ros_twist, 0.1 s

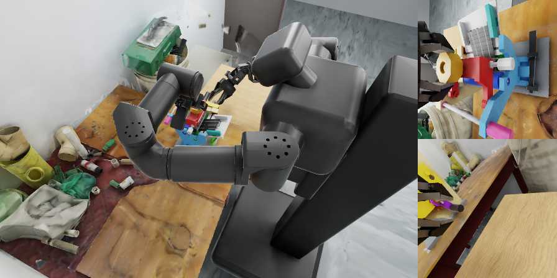R 374 -277 82, 41 70 -59, -78 -6 -62, 33. L 359 -86 244, 5 -50 -86, 100 7 2, 52. Camera -1 540 1028, 25 -52 -82, -90 -44 0

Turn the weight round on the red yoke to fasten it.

right_twist: {linear: {x: 0.000, y: 0.000, z: 0.000}, angular: {x: 0.00, y: 0.00, z: 0.00}}
right_gripper: {position: 0.033}
left_twist: {linear: {x: -0.005, y: 0.003, z: -0.008}, angular: {x: 0.02, y: 0.02, z: -1.31}}
left_gripper: {position: 0.046}
